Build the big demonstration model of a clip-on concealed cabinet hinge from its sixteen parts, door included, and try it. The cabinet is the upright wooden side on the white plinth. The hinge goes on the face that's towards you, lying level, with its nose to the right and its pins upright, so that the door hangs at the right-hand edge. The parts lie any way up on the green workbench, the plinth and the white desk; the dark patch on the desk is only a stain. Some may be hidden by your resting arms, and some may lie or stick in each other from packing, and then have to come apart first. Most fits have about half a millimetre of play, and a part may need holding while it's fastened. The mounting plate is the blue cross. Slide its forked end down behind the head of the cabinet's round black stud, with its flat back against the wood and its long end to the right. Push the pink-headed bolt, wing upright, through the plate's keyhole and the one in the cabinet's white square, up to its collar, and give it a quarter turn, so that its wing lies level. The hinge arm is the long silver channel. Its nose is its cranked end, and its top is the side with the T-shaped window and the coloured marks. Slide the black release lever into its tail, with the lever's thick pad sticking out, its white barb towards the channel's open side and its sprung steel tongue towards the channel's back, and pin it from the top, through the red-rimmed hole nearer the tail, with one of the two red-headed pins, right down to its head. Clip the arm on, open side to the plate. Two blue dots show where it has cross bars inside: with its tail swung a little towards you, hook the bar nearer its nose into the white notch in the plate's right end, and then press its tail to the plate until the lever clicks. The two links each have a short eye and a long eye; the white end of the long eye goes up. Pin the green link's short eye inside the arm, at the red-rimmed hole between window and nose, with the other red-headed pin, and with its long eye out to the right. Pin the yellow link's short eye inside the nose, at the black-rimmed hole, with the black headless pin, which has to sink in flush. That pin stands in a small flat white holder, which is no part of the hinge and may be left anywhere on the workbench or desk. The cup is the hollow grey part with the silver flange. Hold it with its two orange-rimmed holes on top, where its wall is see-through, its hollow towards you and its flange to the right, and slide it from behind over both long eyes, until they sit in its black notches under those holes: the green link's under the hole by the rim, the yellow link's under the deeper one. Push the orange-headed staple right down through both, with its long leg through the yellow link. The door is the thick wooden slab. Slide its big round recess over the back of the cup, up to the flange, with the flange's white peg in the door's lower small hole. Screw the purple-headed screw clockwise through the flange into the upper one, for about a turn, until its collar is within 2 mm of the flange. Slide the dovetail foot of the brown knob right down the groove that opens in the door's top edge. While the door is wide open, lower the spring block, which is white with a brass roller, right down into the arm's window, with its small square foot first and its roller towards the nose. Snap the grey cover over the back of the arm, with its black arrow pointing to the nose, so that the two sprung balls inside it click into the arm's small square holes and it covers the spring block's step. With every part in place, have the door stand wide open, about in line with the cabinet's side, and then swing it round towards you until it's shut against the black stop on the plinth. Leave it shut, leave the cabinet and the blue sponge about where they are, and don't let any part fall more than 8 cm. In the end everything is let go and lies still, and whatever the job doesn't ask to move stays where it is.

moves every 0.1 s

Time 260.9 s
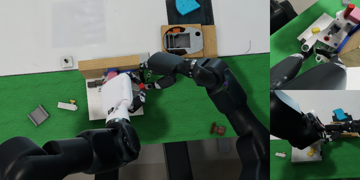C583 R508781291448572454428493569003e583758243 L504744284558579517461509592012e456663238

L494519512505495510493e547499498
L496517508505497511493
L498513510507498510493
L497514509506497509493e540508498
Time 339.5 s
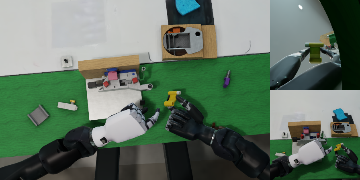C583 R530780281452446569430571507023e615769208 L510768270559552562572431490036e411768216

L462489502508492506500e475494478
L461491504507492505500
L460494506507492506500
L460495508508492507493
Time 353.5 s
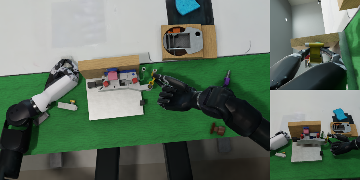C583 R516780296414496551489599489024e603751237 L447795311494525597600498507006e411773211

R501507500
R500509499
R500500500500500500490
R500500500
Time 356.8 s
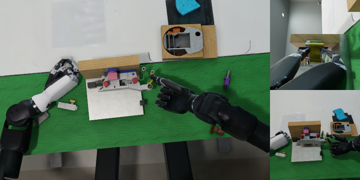C583 R515779295414500552500600500024e603750238 L447795311494525597600498507006e411773211

R503501502
R502500502
R502500499
R502500496
R502500497
R502501499
hold
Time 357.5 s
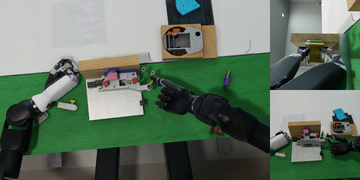C583 R515779295415500552500600501024e603750238 L447795311494525597600498507006e411773211

hold
hold
hold
hold
R501500500
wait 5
R501499499
R502498498
R502500499
R502502501
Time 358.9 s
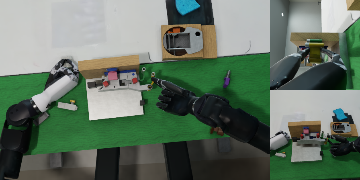C583 R515779294414500552501600501024e604750238 L447795311494525597600498507006e411773211

R501500501
R500498500
R500499501
R501501501e501495502
R500500501e502494502
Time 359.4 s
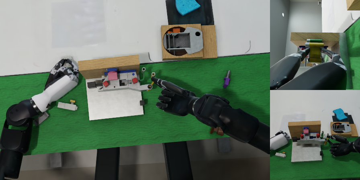C583 R515779294414500552500600501024e604750238 L447795311494525597600498507006e411773211

R500498501
hold
hold
hold
hold
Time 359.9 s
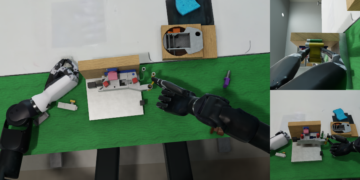C583 R516779294414500552501600501024e604749238 L447795311494525597600498507006e410772211

L500489500
L499478499
L497464497501500499498
L494456496502499498498
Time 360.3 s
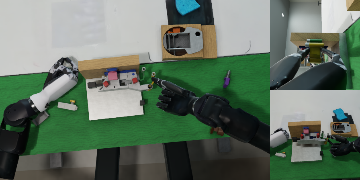C583 R516779294415500552501600501024e604749238 L448786311494526596600497507006e407770210

L495448492503501497498
L497443488503502497498
L504443484503504498498
L511444482502506499498
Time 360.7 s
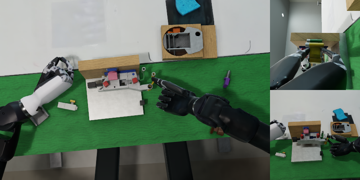C583 R516779294415500552501600501024e604749238 L449766306499524597600493503006e399764208

L523450482501508500498
L531452482502509501498
L535464485501508501498e490474512
L536475488501508501498e492474515
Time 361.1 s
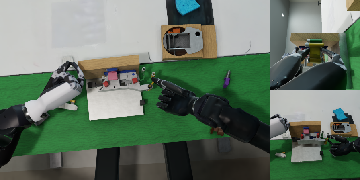C583 R516779294415500552501600501024e604749238 L460751299509524597599492493006e396757210

L534483490500508502498
L536488492500507502498
L538492494500506502498
L541496493500507501498e507486521
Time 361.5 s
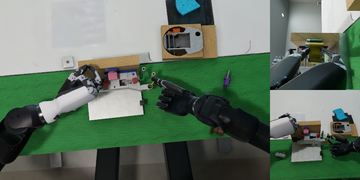C583 R516779294415500552501600501024e604749238 L473748296517525595599494484006e397753216

L528497495500505500498e501482516
L527500496501505501498
L529503497501504502498
L537506496500505502498
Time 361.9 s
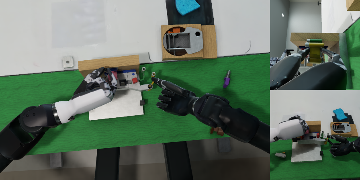C583 R516779294415500552501600501024e604749238 L484749295522525594598496479006e399750221

L529505495500504501498e510493515
L528506495500504500498e509493515
L530509494500504501498
L535510494501505501498
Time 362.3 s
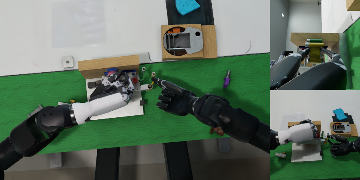C583 R516779294415500552501600501024e604749238 L495752292527525593596497473006e404749226

L527508495500504501498
L524509494500503500498
L522511495501502500498e512501510
L522512495500503500498e512500510
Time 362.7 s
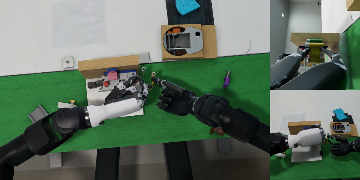C583 R516779294415500552501600501024e604749238 L505756290531525592595497469006e409752230

L520512495500503501498
L515507498
L511504499
L507506499
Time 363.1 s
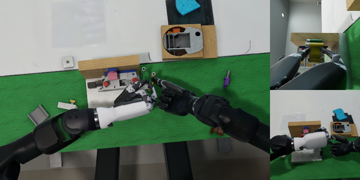C583 R516779294415500552501600501024e604749238 L510758288533525591594497467006e412753232

L505507499500501500498
L504508500e502500502
L503509500
L504509499
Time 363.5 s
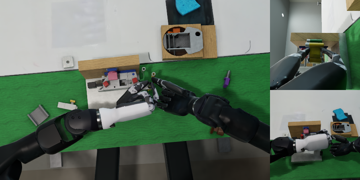C583 R516779294415500552501600501024e604749238 L512761288534525591594497466006e413753232

L504507499
L503506500
L501504501
L499502502
